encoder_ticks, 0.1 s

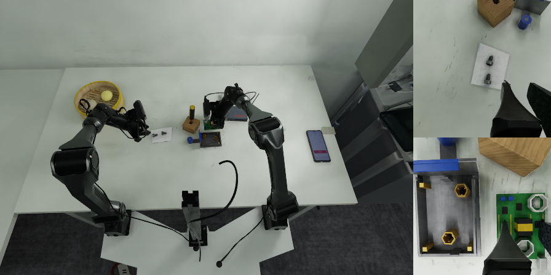R joints 18 135 -105 22 61 -85, 438 -82 16, -2 34 -94, 100 6 0, 38. L joints 5 95 -60 -41 56 97, 341 207 117, 20 -52 -83, -93 -36 0, 24. Camera -189 -16 972, 49 -3 -87, -3 -100 1
2248,3589,854,2293,2746,1078,38,2108,3125,1360,1580,2686,3150,24

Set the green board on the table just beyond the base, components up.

2248,3581,861,2302,2746,1080,40,2108,3125,1360,1580,2686,3150,24
